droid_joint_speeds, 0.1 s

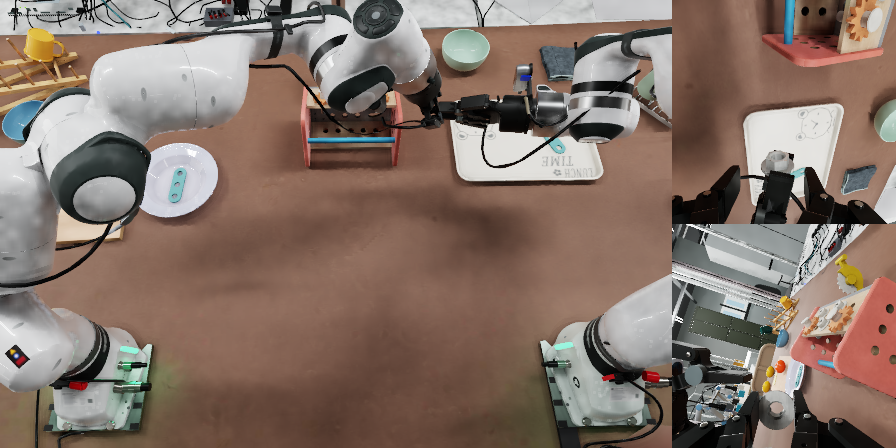R joints 19 0 -10 -146 105 111 -77, 466 -221 260, 24 95 -19, 29 -26 -92, 32. L joints -43 38 -21 -76 20 140 -157, 451 -198 286, 27 -41 -87, 96 3 28, 56. Camera -188 -2 1049, 44 2 -90, -1 -100 -2

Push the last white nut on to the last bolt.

[0.00, 0.00, 0.00, 0.00, 0.00, 0.00, 0.00, 1.00, -0.20, 0.04, 0.27, 0.06, -0.20, 0.04, 0.09, 0.37]
